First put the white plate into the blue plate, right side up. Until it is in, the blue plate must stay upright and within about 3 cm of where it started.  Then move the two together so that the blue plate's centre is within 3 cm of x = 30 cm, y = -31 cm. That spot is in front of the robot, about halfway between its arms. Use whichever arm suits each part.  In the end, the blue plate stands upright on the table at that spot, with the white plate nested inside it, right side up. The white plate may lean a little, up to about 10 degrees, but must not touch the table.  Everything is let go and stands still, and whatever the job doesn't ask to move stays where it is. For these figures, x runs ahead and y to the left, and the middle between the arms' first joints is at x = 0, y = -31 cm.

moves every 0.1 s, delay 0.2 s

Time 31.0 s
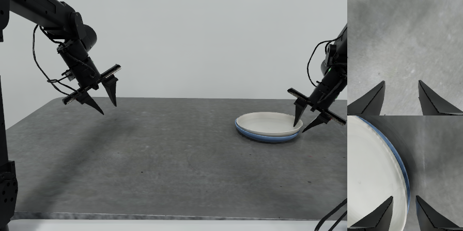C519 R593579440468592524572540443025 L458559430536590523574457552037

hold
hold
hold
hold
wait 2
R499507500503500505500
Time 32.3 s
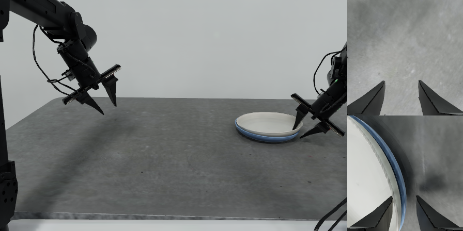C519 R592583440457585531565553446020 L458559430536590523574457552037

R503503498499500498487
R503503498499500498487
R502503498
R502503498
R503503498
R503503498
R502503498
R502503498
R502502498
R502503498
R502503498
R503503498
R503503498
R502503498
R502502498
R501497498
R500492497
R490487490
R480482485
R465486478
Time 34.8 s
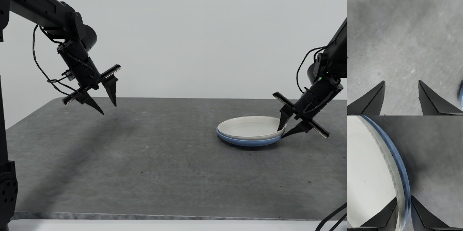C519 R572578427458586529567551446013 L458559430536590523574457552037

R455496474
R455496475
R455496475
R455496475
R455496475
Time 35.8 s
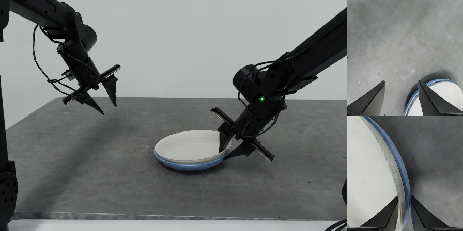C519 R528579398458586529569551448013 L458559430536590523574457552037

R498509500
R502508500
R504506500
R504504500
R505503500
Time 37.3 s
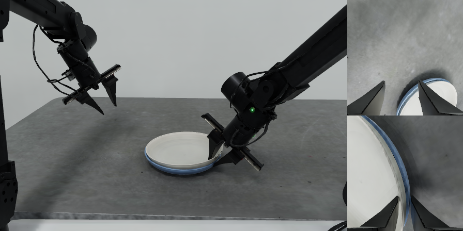C519 R523582397457585531566553447013 L458559430536590523574457552037

R504502500
R504502500
R504502500
R504502500
R504502500
R504502500500501498526
R504502500500501499526
R500499499499499501519
R495494500500498504500
R497484497500498504500
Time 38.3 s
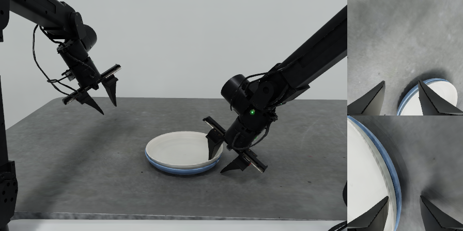C519 R526584396462587532568549446036 L458559430536590523574457552037

R499475495500498504500
R500456493501498505500
R500440494501498506500
R498450496501497506500
R496469495500497505500
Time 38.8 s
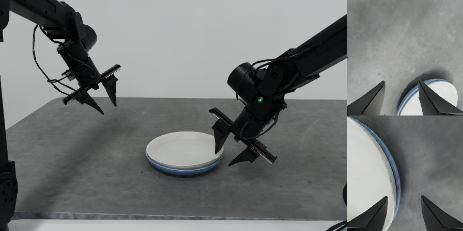C519 R529574394464588532569548445038 L458559430536590523574457552037

R492484496499497505500
R489486501501497506500
R488488502501497507500
R488488503501497507500
R487489502501497507500
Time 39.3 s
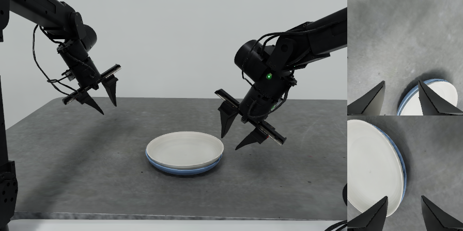C519 R532566392465588531569547445038 L458559430536590523574457552037

R487489502502497507500
R487489502502497507500
R488489503502498507500
R488489503501498507500
R488489503502498507500
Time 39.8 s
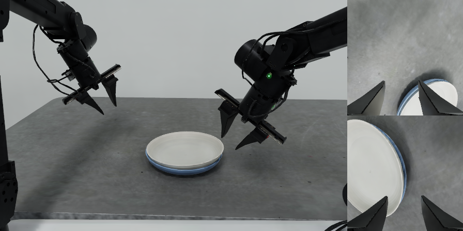C519 R532566392465589531569546445038 L458559430536590523574457552037

R488489503502498507500
R488489503502498507500
R488489503501498507500
R488489503501498507500
R488489503502498507500
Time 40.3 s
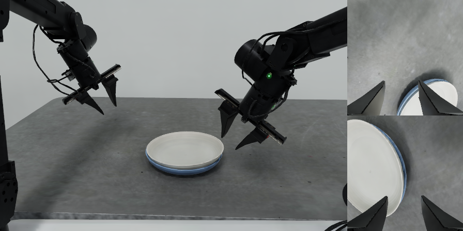C519 R532566392465589531569546445038 L458559430536590523574457552037

R487489503502498507500
R488489503502498507500
R488489504502498507500
R488489504502498507500
R488489503502498507500
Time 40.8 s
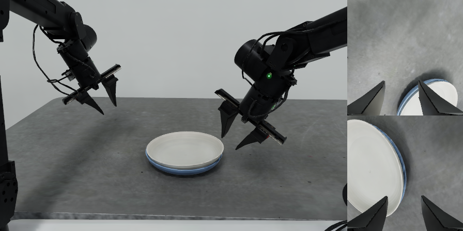C519 R532566392465589531569546445038 L458559430536590523574457552037

R488489503502498507500
R488489504502498507500
R488489504502498507500
done
